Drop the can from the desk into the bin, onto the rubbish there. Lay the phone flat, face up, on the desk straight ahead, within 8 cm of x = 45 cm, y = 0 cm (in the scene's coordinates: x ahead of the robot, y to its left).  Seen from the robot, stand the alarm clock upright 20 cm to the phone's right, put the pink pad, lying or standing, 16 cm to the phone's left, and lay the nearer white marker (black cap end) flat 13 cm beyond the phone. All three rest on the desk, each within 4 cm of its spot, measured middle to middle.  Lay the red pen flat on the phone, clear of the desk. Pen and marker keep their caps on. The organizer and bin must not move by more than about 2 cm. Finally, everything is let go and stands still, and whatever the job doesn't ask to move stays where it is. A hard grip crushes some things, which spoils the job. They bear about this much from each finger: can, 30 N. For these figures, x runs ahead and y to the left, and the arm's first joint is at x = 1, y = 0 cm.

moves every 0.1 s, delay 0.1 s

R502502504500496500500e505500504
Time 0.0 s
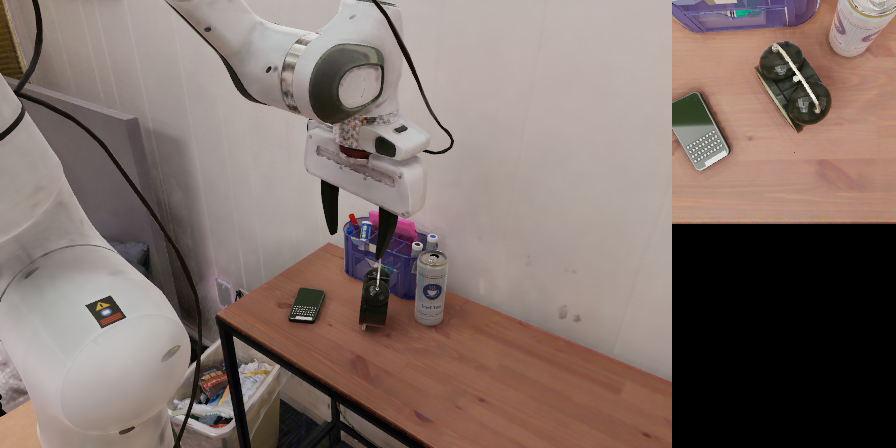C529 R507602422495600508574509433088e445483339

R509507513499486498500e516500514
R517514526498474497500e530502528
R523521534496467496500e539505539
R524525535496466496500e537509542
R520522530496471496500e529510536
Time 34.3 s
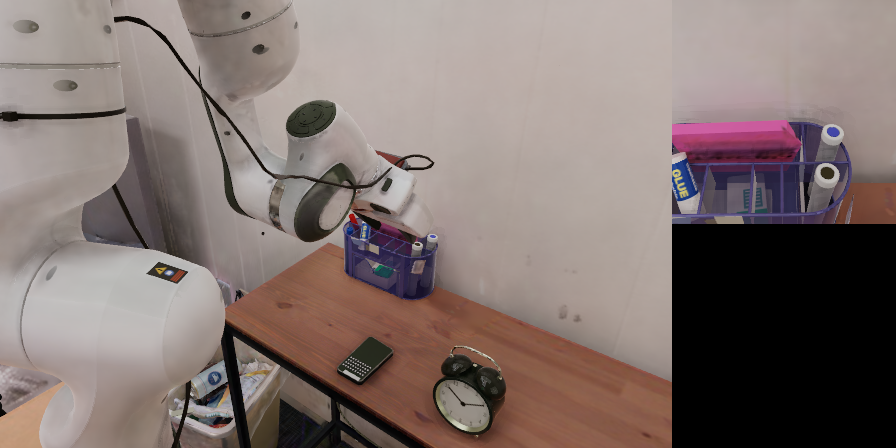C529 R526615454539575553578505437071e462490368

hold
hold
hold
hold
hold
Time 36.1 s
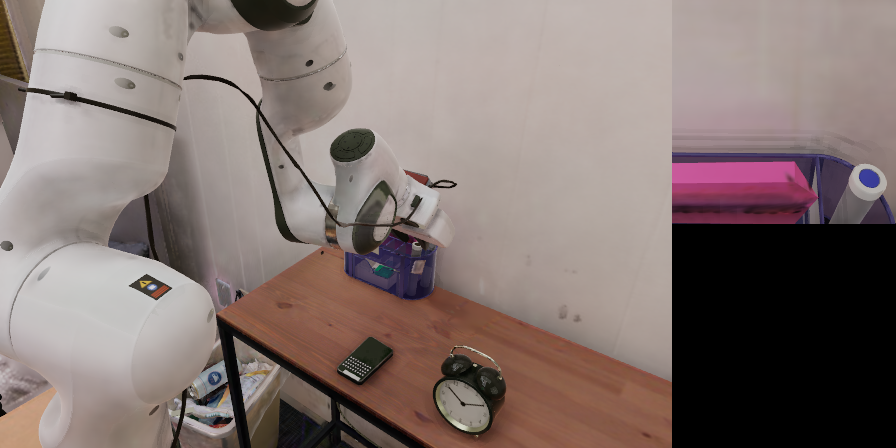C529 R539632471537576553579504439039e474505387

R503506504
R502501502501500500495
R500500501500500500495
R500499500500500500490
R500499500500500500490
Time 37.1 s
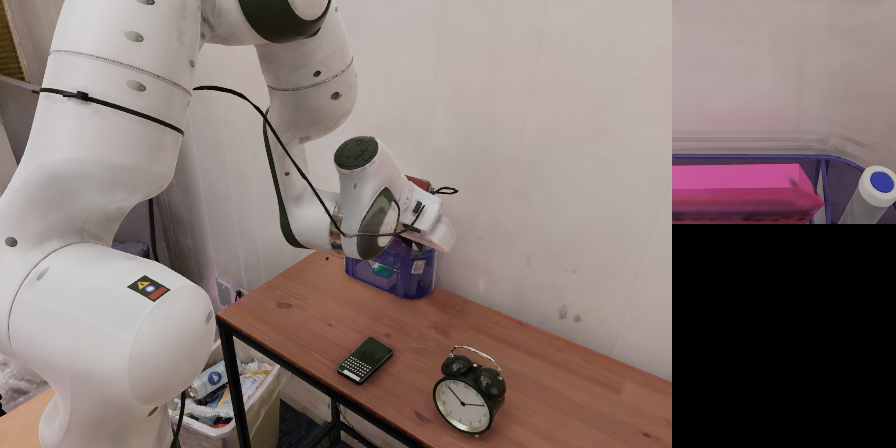C529 R540634473537576554579505439020e475508389

R500499500500500500495
R500494500500500500495
R500489499499500500505
R500478499
R499471499
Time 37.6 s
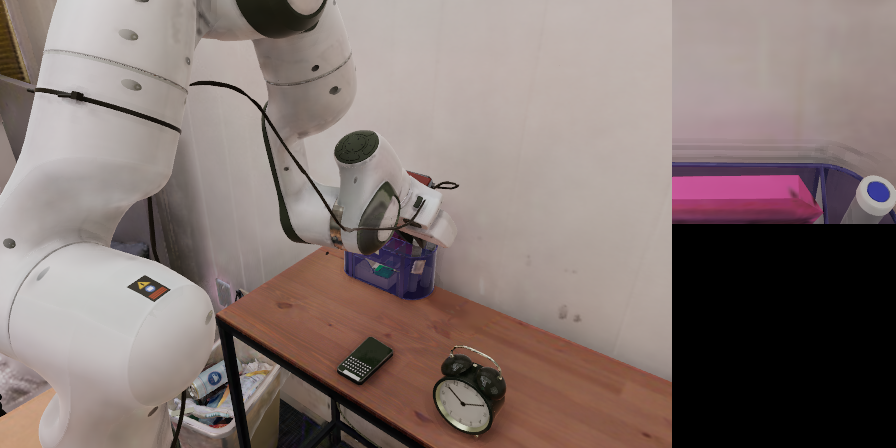C529 R540631473537576554579505439020e474506387

R499467499
R499469498
R500469499
R500469499
R499469499
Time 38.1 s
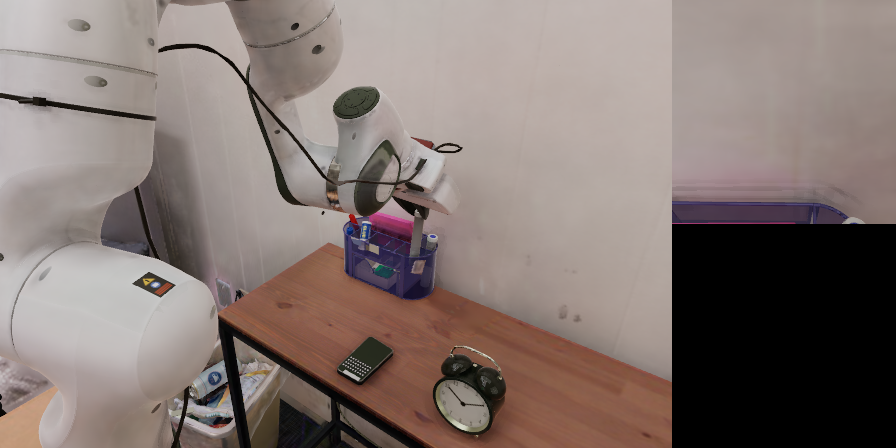C529 R540614473537576554579504439020e469497377

R499469499
R499477499
R500485499
R501496499
hold
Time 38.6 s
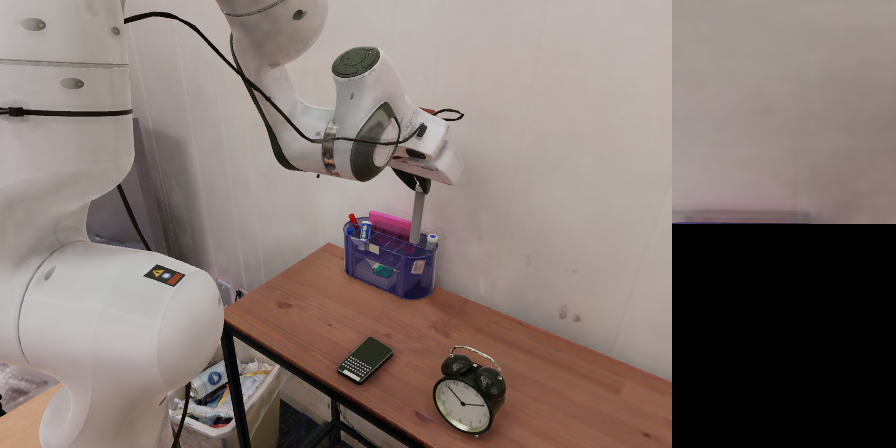C529 R540602473537576553579504439020e464492370

hold
hold
hold
hold
hold
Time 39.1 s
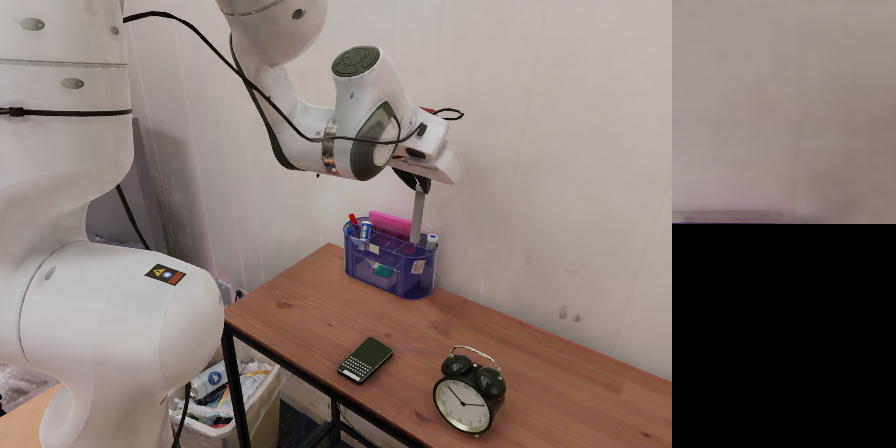C529 R540602473537576553579504439020e464491370

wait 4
R499497499498498499500
R498495498496495498500
R494493495491492497500
R493493492488489496500
R491496492487488496500
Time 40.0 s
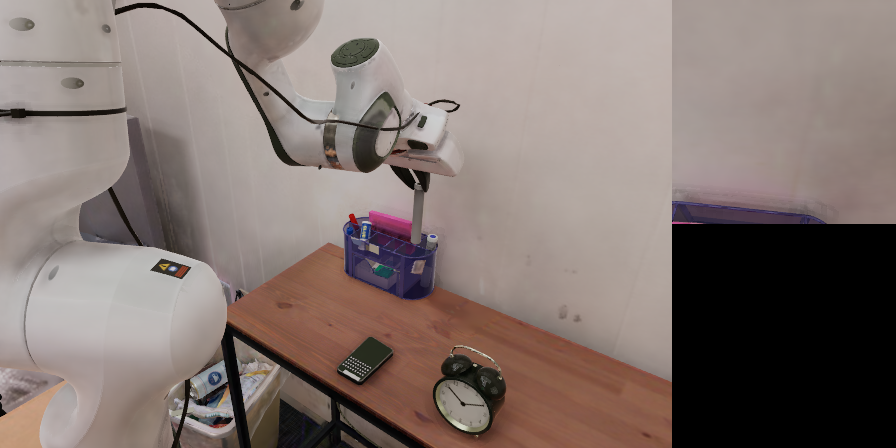C529 R538601472536579550584496446020e462491369

R493500493487488495500
R495504492486488495500
R493505493486488495500
R493507493487488496500
R493509492487488495500
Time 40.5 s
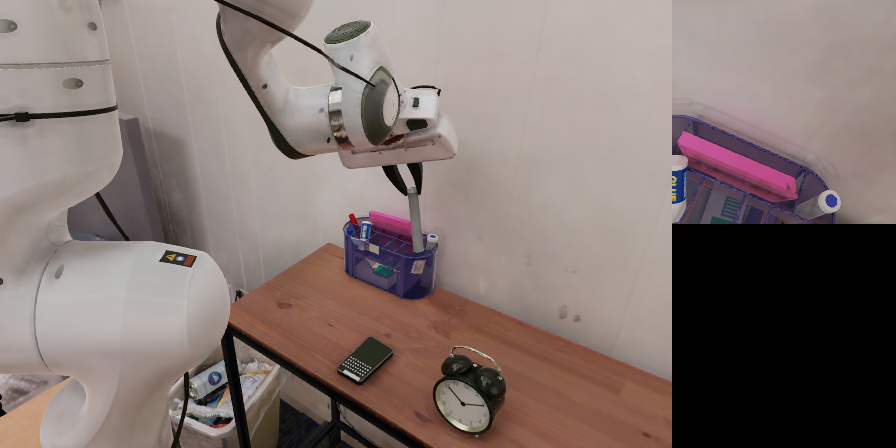C529 R534602468533587537593477471020e461489366

R493512492486488495500
R494513494486488495500
R495515495487488495500
R495516494487488495500
R494517493487488495500
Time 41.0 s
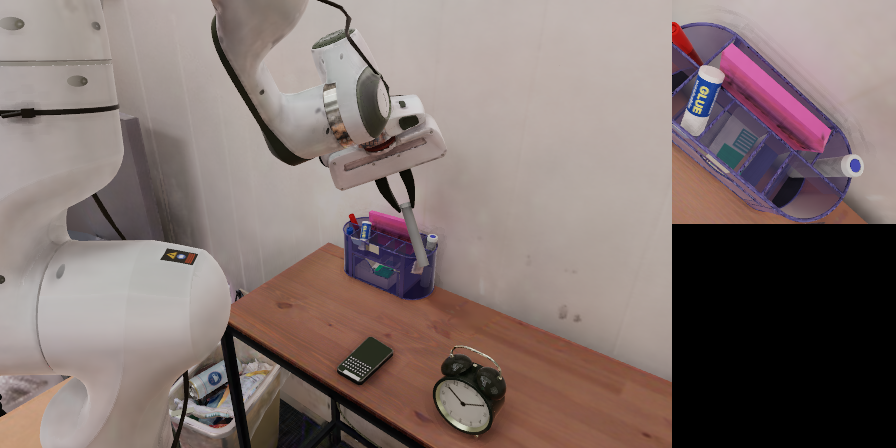C529 R531609465534591523594465500020e459490369

R494517494487488495500
R495517494487488495500
R495517494486488494500
R495516494486488494500
R494517494487488495500
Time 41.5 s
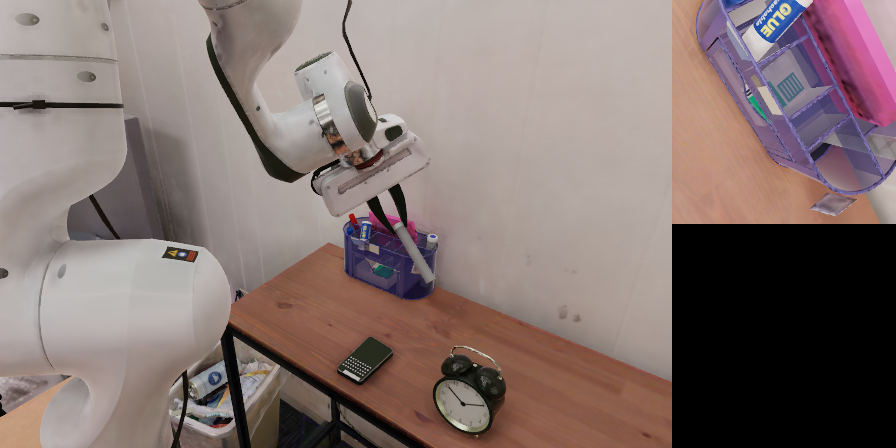C529 R528618461539592509586460531020e458493375

R495517494487488495500
R496517494487488495500
R495516494487488494500
R494517494487488495500
R495517494487488495500
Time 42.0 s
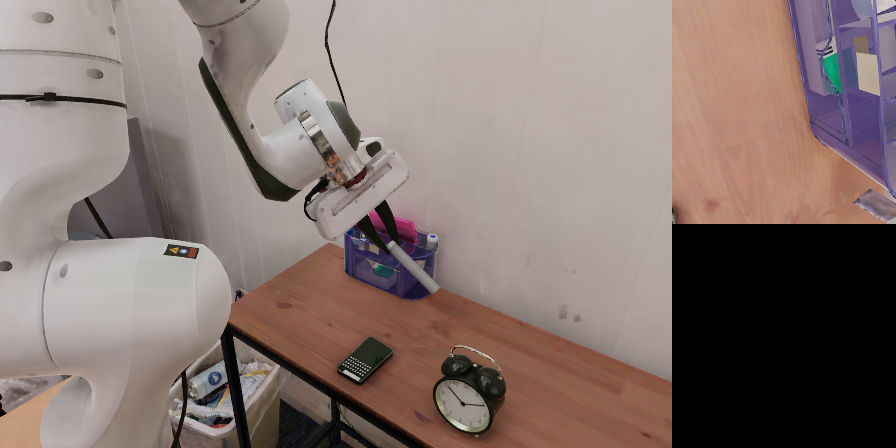C529 R524627458547588497572464559020e454497382

R495516495487488495500
R495516494487488494500
R495516494486488494500
R495517494487487495500
R495517495487487495500
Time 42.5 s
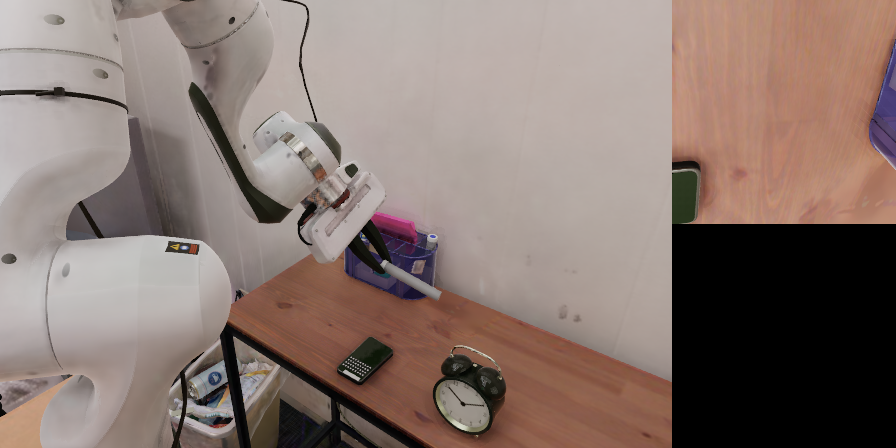C529 R521636455557581488553475581020e450502390

R495517494487488495500
R495517494487488494500
R494519496487488494500
R495522494487488495500
R497528496490491496500
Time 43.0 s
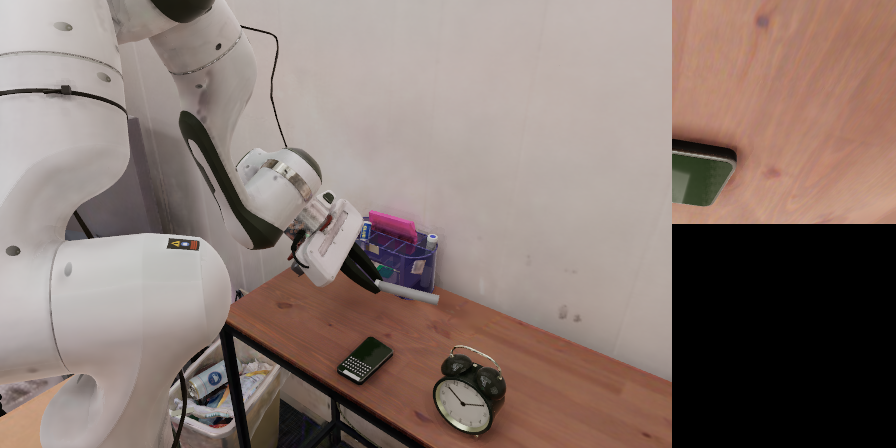C529 R518646452567572484531493595020e445509397

R498531498493493497500
R500529500497496498500
R500524501
R501514501
R501509500
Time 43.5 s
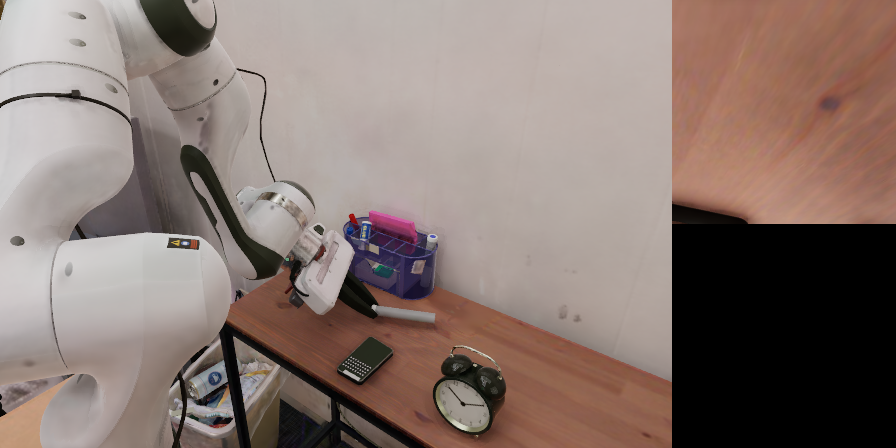C529 R517659451572568483522501597020e441519406

R500504500
hold
R500501500500500501514
R501501500500500501513
R501501500500500500508
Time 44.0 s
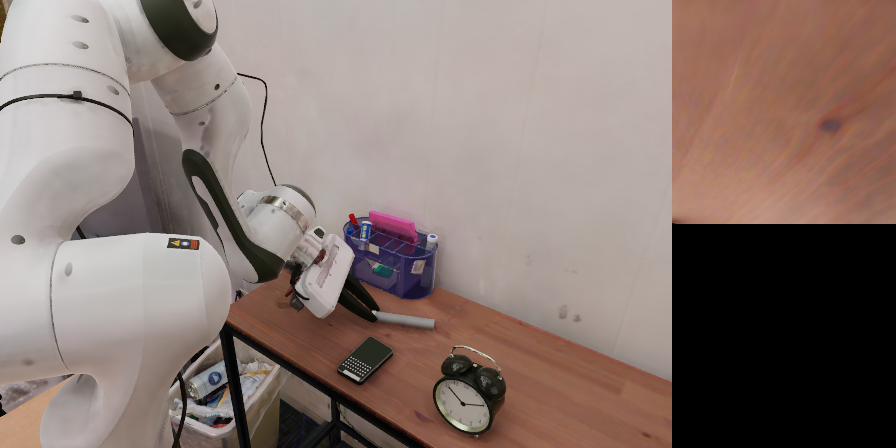C529 R517661451571568483522500597028e441521407

hold
hold
hold
R498491500
R496482500
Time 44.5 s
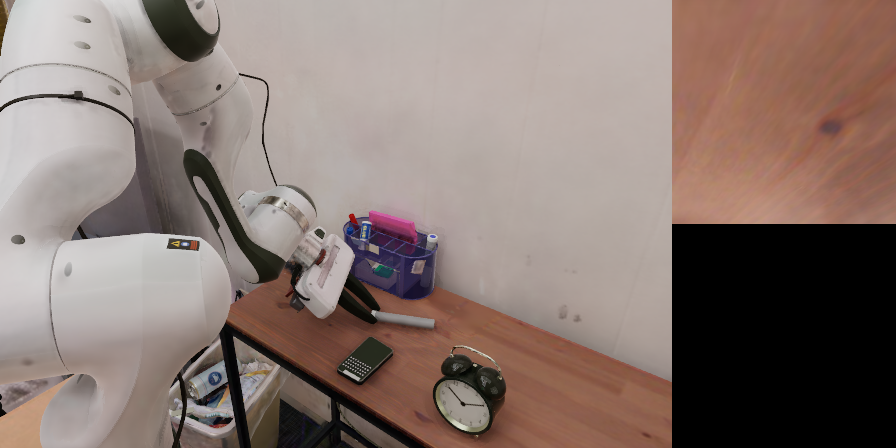C529 R517661451571568483522500597032e442519406

R491468495504502503500
R487461488507504505500
R490470486507504505500
R492483488506503504500
R497498495503502502500
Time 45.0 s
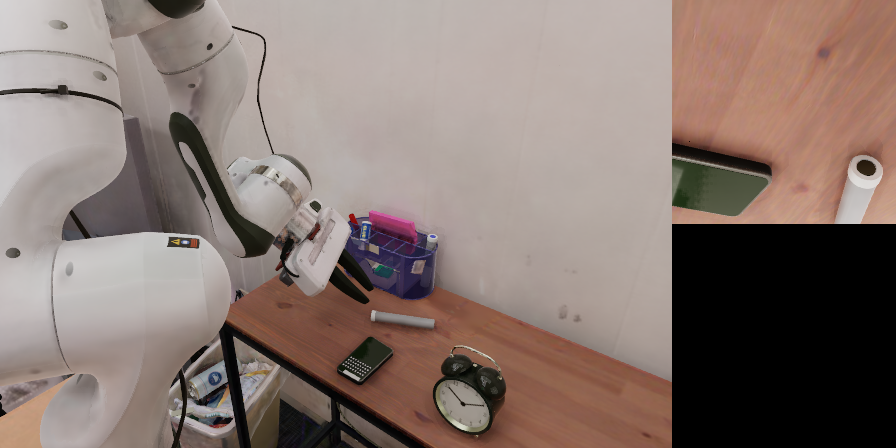C529 R513646448567573486527493596032e444506395

R499500498
hold
hold
hold
R497502500501501501500e500500500
R489507502504503506500e504499499
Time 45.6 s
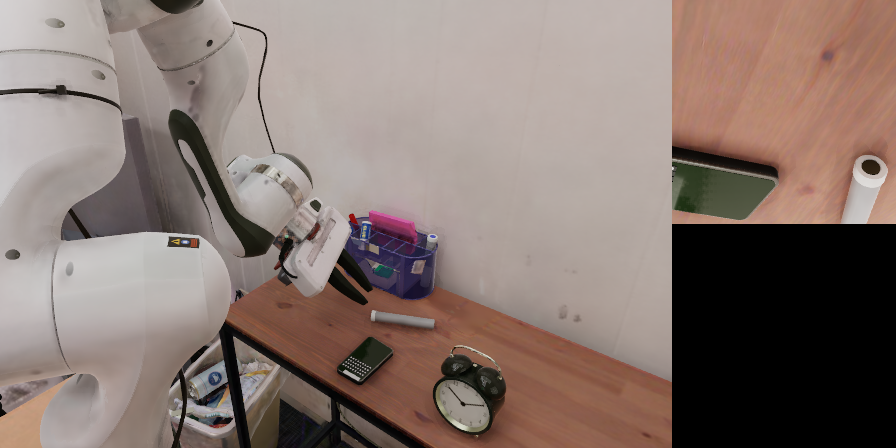C529 R513646447565574487529492595032e445505393

R479513505509506513500e509497497
R471515510514509518500e515495494
R467512516518512521500e519494493
R464505525522515523500e520494491
R468495533526517524500e520493489
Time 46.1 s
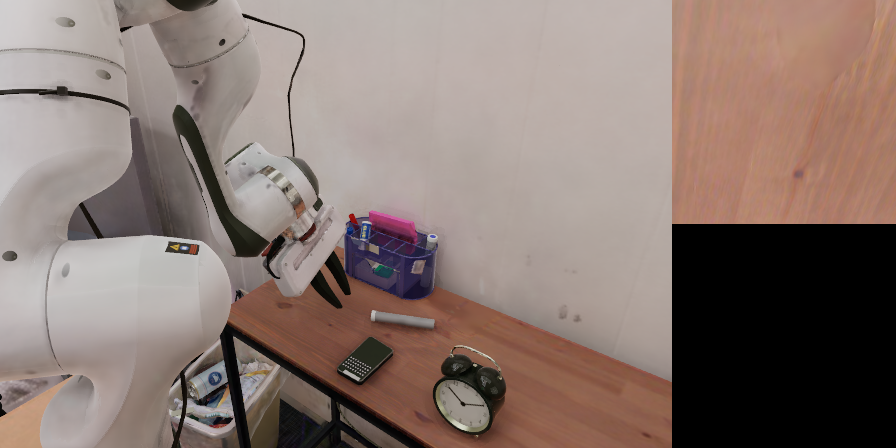C529 R499651453541591498548480586032e450503391

R476482539528517523500e520492487
R486471540529518520500e519492486
R498461540530519517500e517492485
R509455536530519514500e516493486
R519452528528518511500e514493486
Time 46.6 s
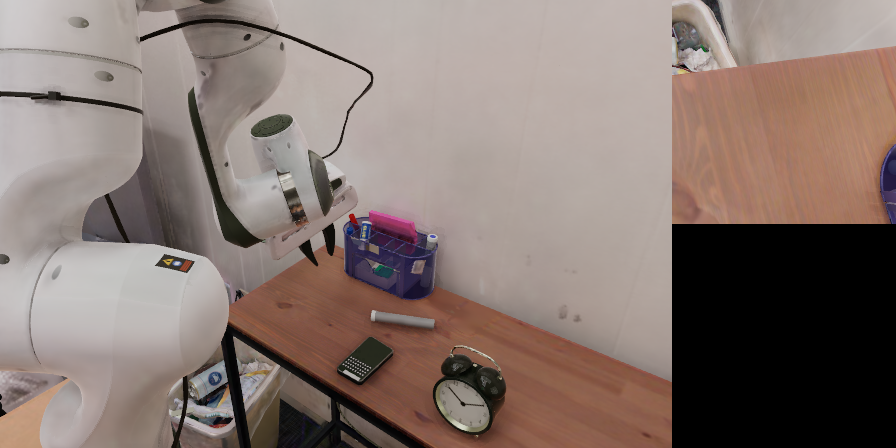C529 R492637474513591540581467548032e459499385

R522454520524516508500e512494486
R522459513520513505500e509494488
R518469507515510503500e506496492
R512483502509506502500e504498496
R503494501503502501500e501499498
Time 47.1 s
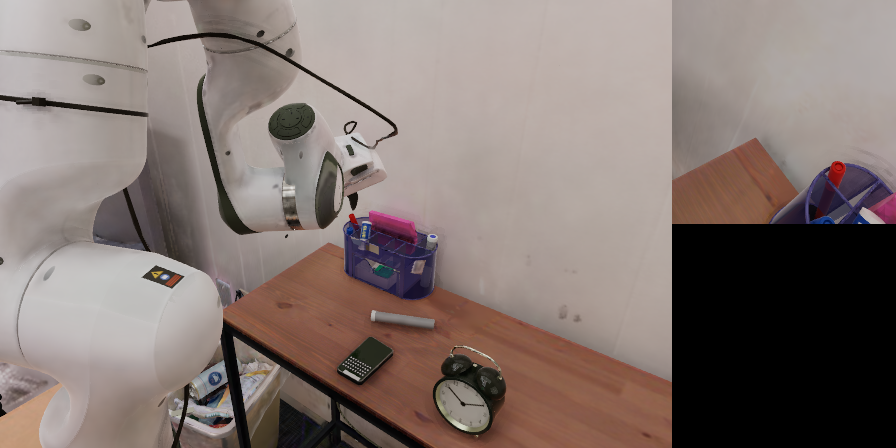C529 R502617483517572567593466513032e464496380

hold
hold
hold
hold
hold
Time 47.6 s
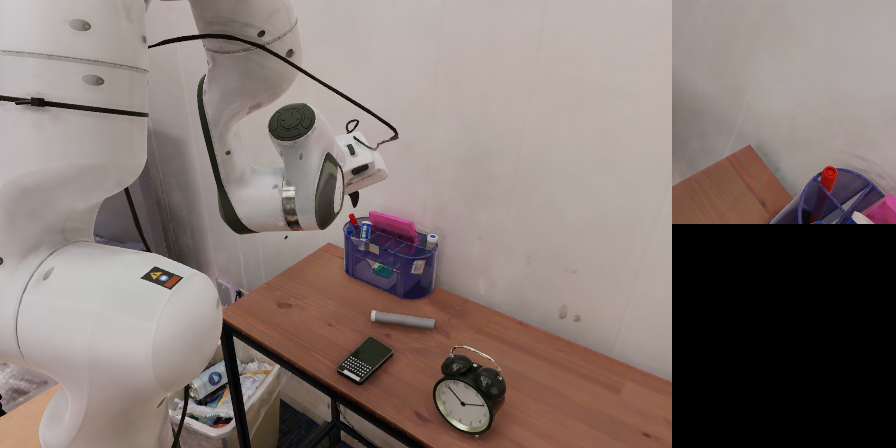C529 R503616483517571568593466512032e464496379

hold
R500502505500500500496
R501504511
R503510522
R504514530
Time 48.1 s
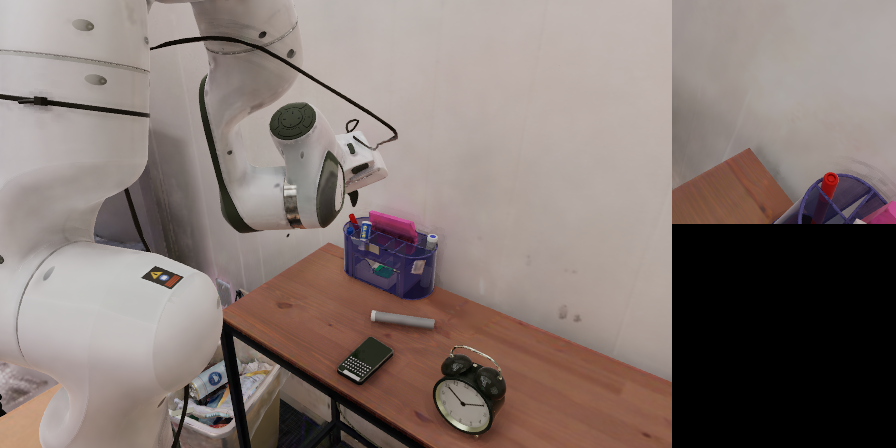C529 R503617485517571568593466512029e464498381

R504516534
R504516534500501501500
R505519529
R506523527
R505524520
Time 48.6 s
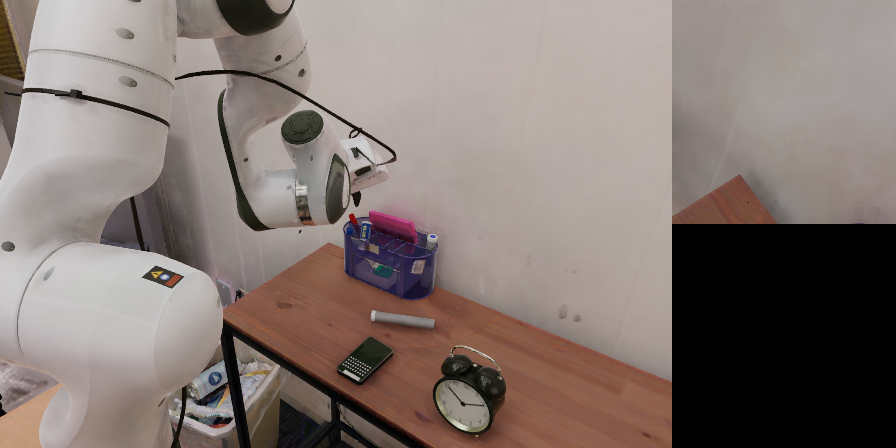C529 R505626501517572567594467512029e466507393

R504521516
R503512509
R502507506
R501502503501500500495
R500501501501500500495
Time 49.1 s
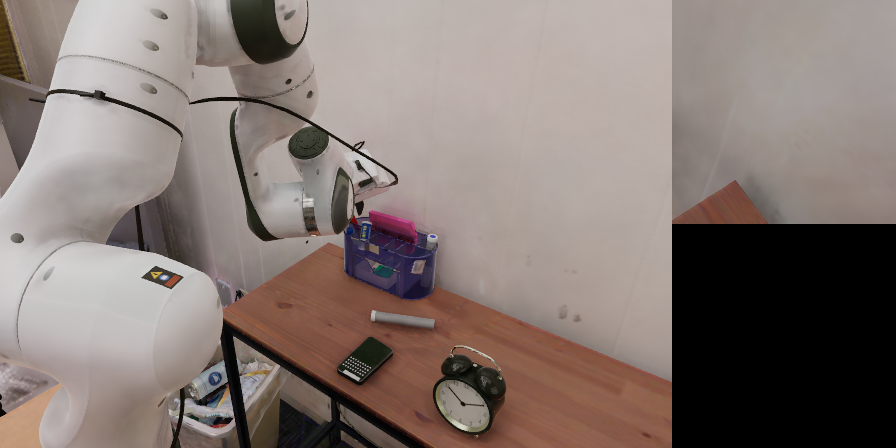C529 R506633506517572567594467512028e468515399

R500501500501500500490
R500501500501500500490
R500501500501500500490
R500501500500500500492
R500501500500500500493
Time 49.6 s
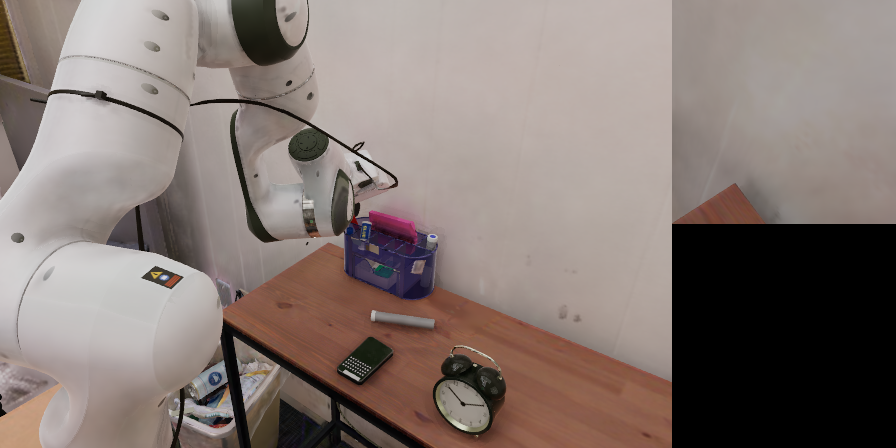C529 R506633507517571568594467511013e468515399

R500501500500500500494
R500501500500500500495
R500501500500500500495
R499495500500500500505
R498490500
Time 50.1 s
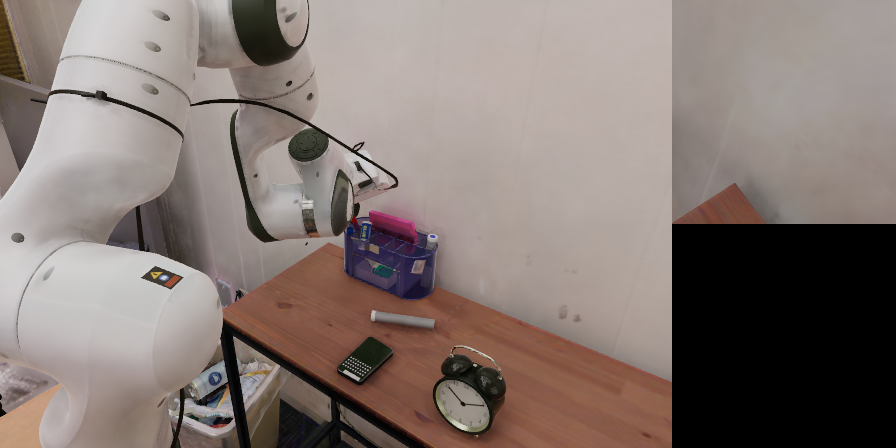C529 R506633507517571568594467511012e468515399

R496477499
R495469498
R494465498
R494467498
R494468498
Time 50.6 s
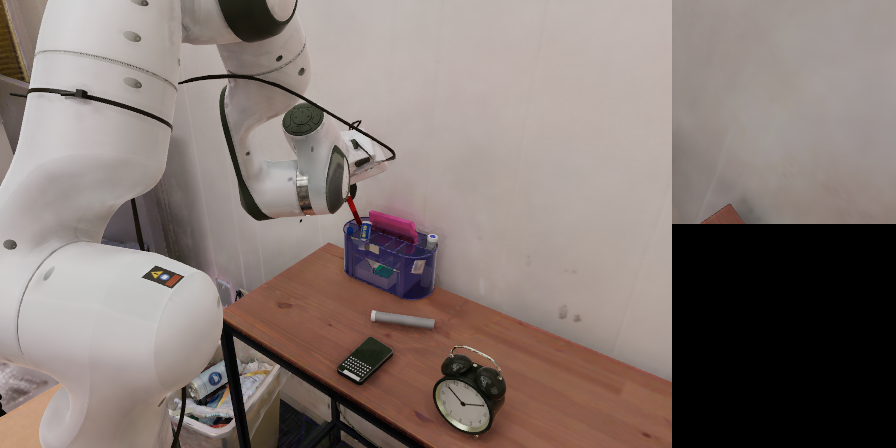C529 R504621507517571568594467511012e465507393

R494468498
R493468498
R493468498
R495476498
R497483498
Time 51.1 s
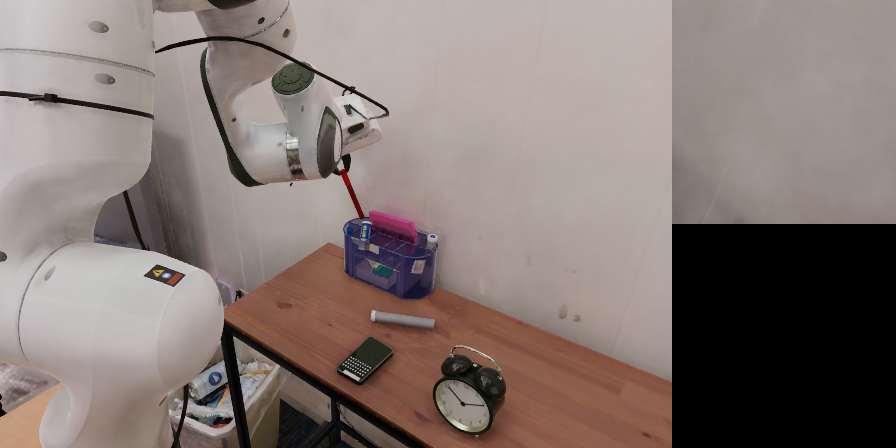C529 R501605506517571568594467512012e462499384

R499494499
R499497500
R499499499
hold
hold
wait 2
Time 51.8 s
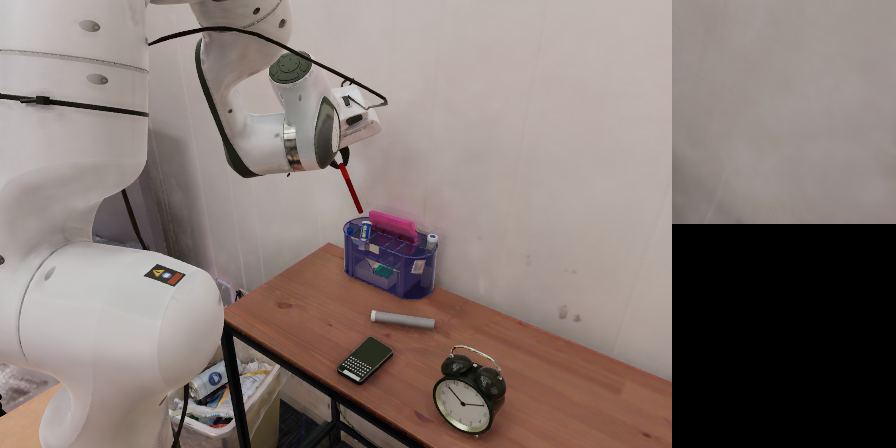C529 R501602506517571568594467511012e462497381

hold
hold
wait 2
R500496496497499499500
R500492492494499498500
R499491482488497496500
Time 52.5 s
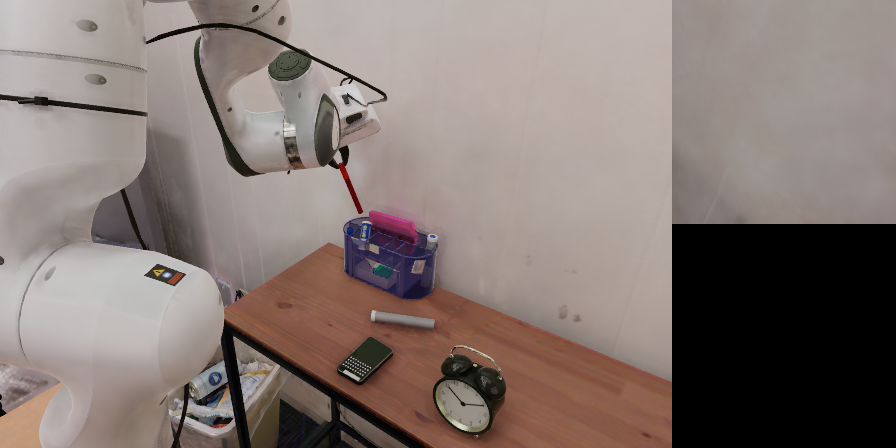C529 R501601505517573566593466513012e461496380

R498494476484495494500
R498505471482495493500
R499510470483495492500
R498519470483496493500
R498520471484496494500
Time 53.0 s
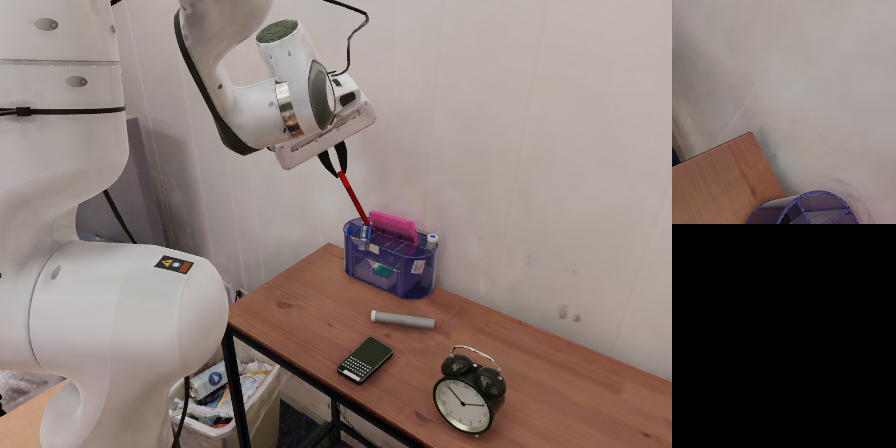C529 R500603491522587544587462531012e457491372

R499520473485496494500
R498521473485495494500
R498521472485496494500
R498521473485496494500
R498521474485496494500
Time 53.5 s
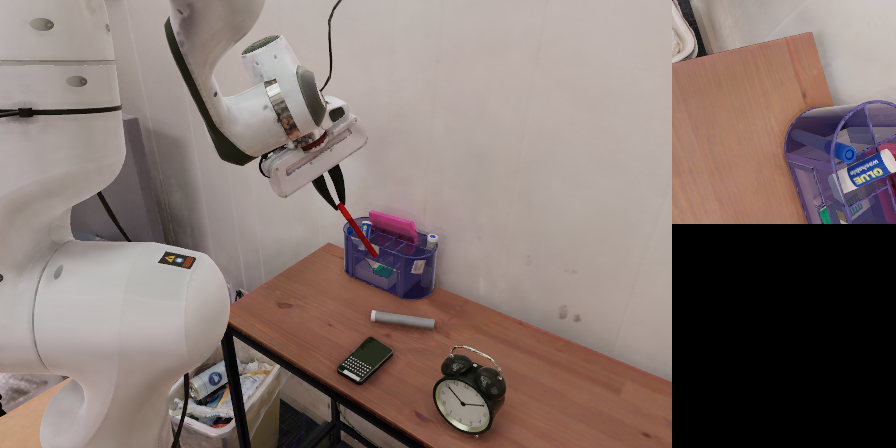C529 R500614476530593520580464549012e456491372

R499523474485495494500
R499522474485495494500
R498522474485496494500
R498521474485496494500
R498522474485495494500
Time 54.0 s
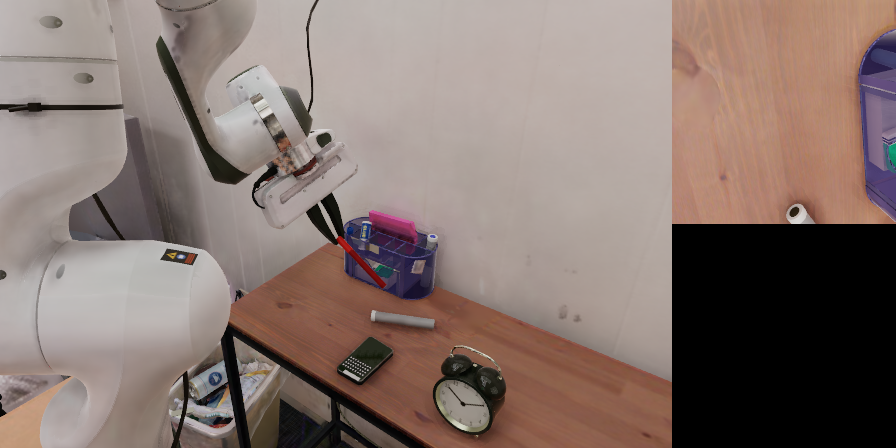C529 R499625461540592497571471564012e454493376

R498522474485495494500
R498522474485495494500
R497522475485495494500
R498522474485496494500
R498522473485496494500
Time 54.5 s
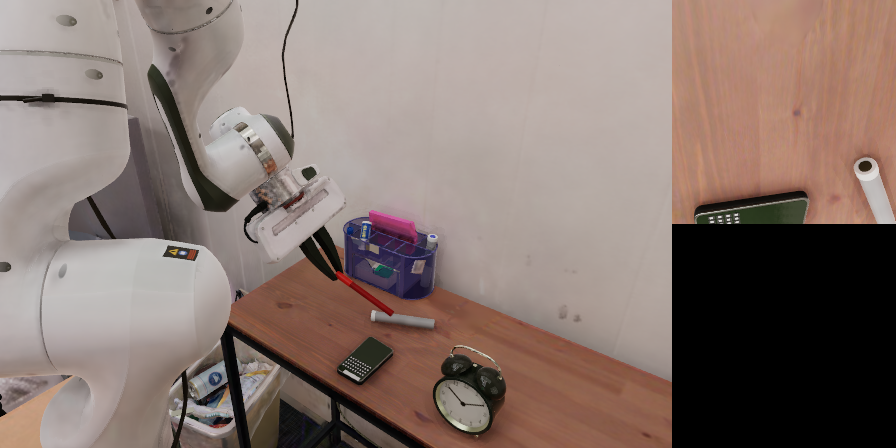C529 R499636446551582476562483576012e450497383

R497522474485496494500
R497523476485495495500
R498524477486496495500
R499515488492498497500
R499516495496499498500
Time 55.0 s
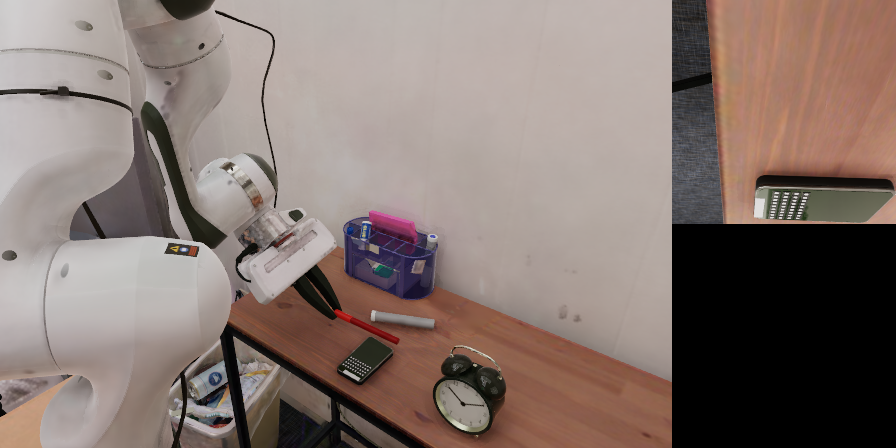C529 R498647432562568461556497583012e446505393

R499517498498499500500
R499522494497499499500
R498518498
R498512501
R499510502
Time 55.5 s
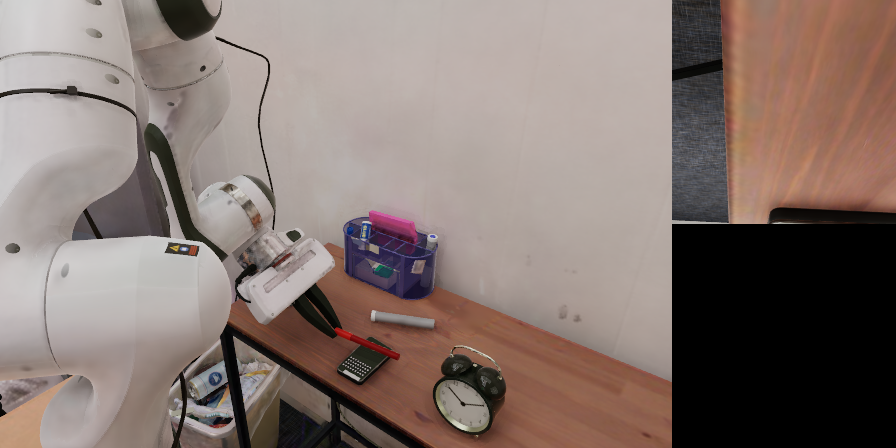C529 R498654430564565459555499584012e444510399

R499512501
R499512501
R499510501
R499508501
R499508501
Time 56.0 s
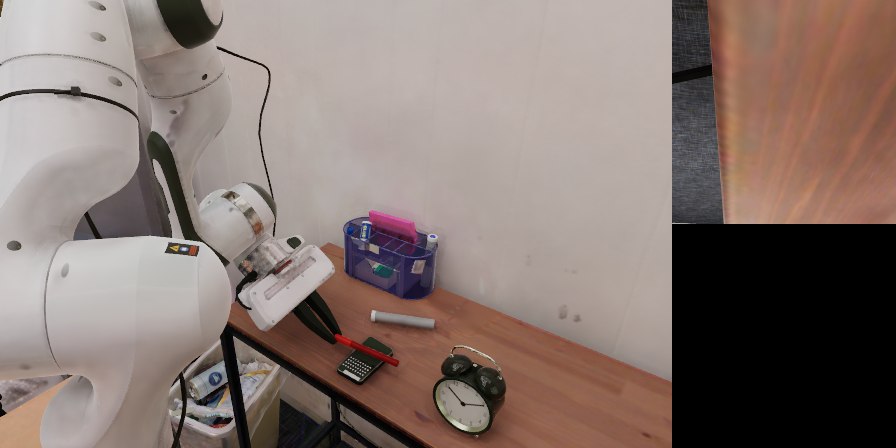C529 R498658430564565459555499584012e444513401

R499509501
R499507501
R499505501
R499503501499500501514
R499503500499500501513
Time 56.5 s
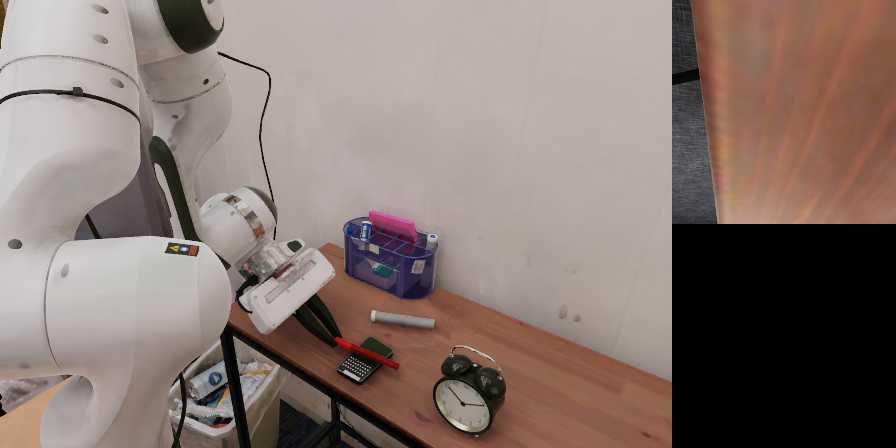C529 R498660430564565459555499584014e444515402

R499503500499500501508
R498502500
R498502500
hold
hold
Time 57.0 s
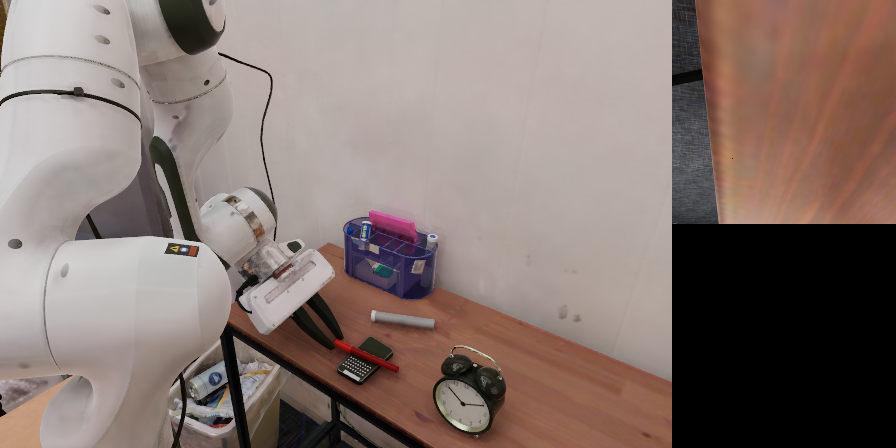C529 R498660430563565458555500584024e444515403

hold
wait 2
R498490501
R497481503
R499463511505499502500
R502454517510498504500
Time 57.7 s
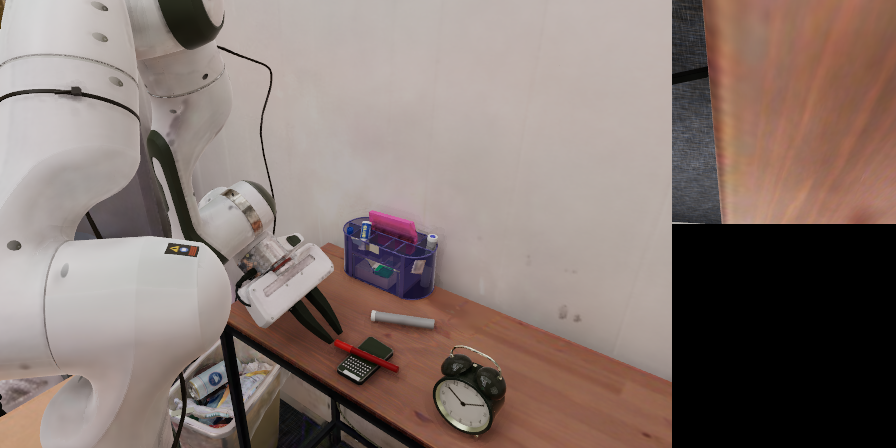C529 R497655432563566459555500584024e445511399

R509451523515497507500
R513457524517497508500
R515461526518496508500
R514461526518496507500
R512460527518497507500
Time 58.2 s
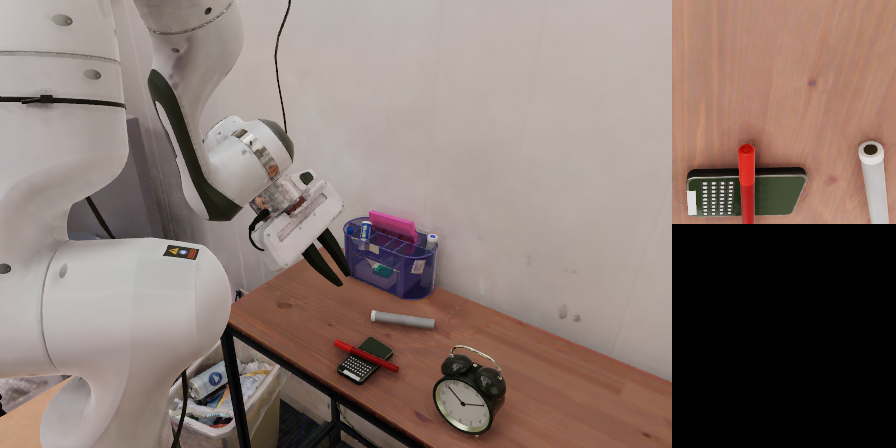C529 R503632446555582483552482584024e451495380

R513462527517497508500
R513470526515496507500
R512477524514497507500
R510483524513498506500
R511484527513497506500
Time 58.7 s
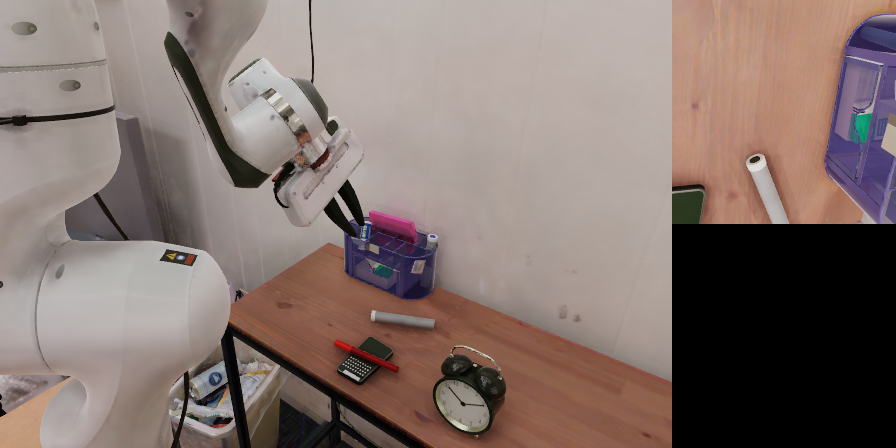C529 R509615460545589510552465578024e456489366

R513487528512497505500
R512491525511498505500
R508496518507499504500
R505498515506499503500
R505498514506499503500
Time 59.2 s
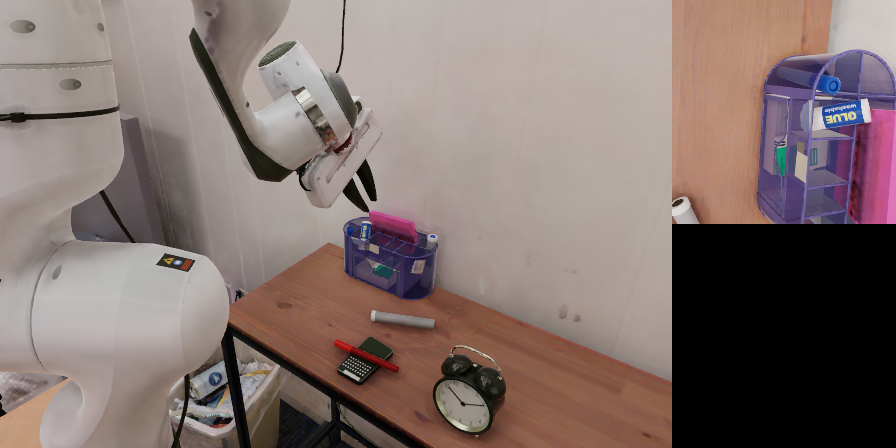C529 R515609472537589528553456573024e459490368

R506499515506498502500
R505500511504499502500
R502500509503499502500
R501499506
R502500506502499501500
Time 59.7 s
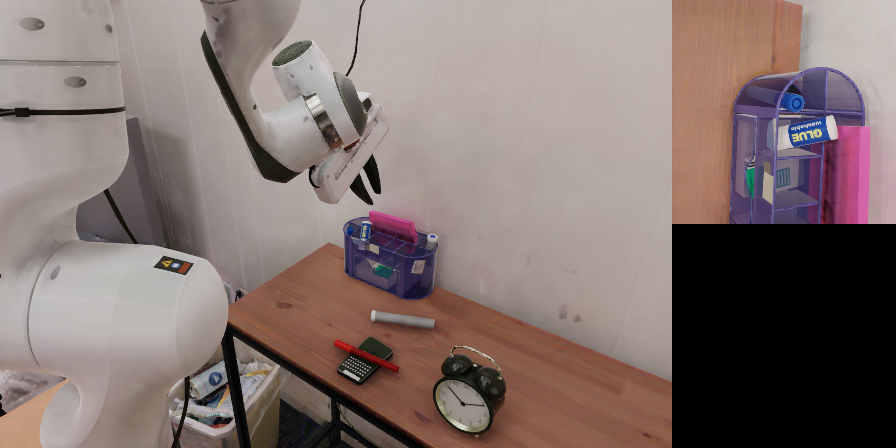C529 R517609478533588535553452570024e460491371

R502500507503500501500
R503501508503499501500
R503501506503499501500
R501500504
hold
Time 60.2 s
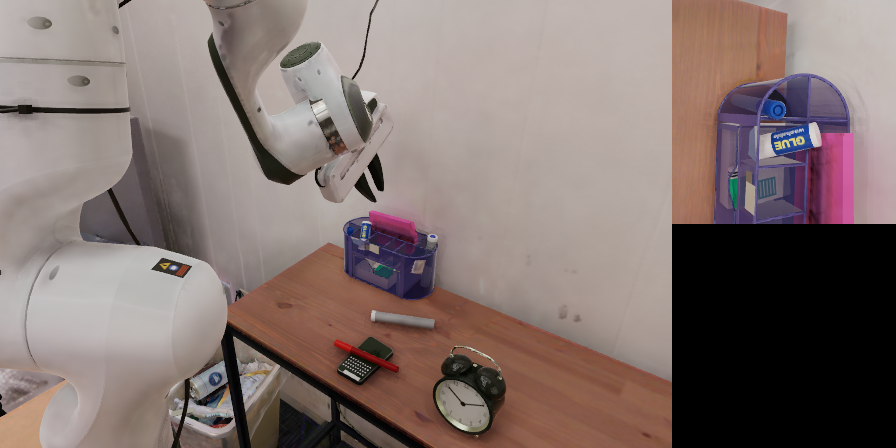C529 R519609481531587539553450568024e461492373

hold
hold
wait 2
R501505502500500500526
R503510504500500500526
R507519509500500500513
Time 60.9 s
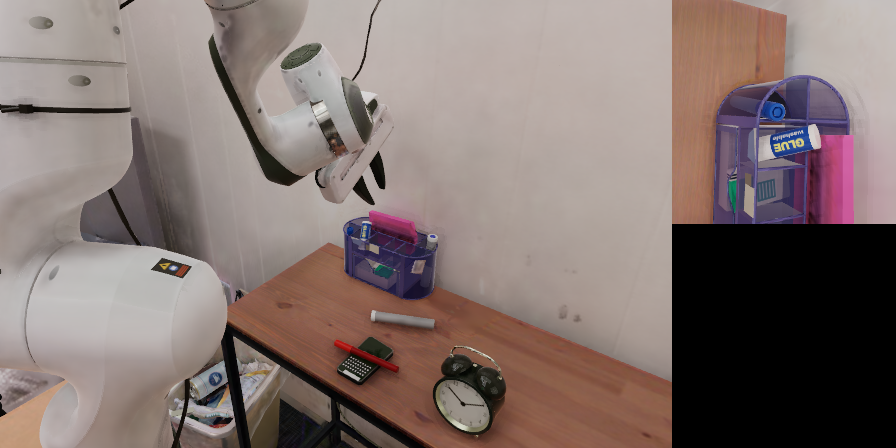C529 R519610481531587539553450568043e461493374

R510525512
R511528514
R510527514
R510525514
R510526514
